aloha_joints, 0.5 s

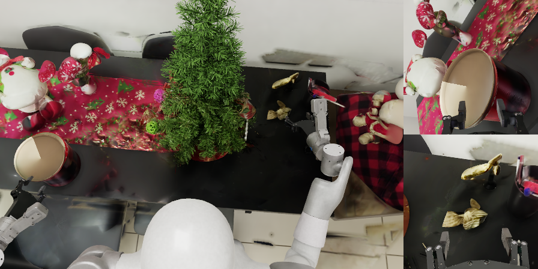R joints 14 18 14 -95 -10 53 44, 572 -318 160, 79 23 -57, 28 -96 0, 71. L joints 66 25 -65 -112 -12 -22 -44, 227 521 212, 90 -9 -43, -39 -62 -68, 43. Camera 20 -4 1299, 37 2 -93, 10 -100 2
[1.145, 0.430, -1.128, -1.953, -0.216, -0.392, -0.764, 0.60, 0.246, 0.318, 0.248, -1.663, -0.172, 0.921, 0.764, 1.00]

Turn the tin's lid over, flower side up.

[1.074, 0.363, -1.103, -1.868, -0.052, -0.623, -0.667, 0.66, 0.246, 0.318, 0.248, -1.663, -0.172, 0.921, 0.764, 1.00]
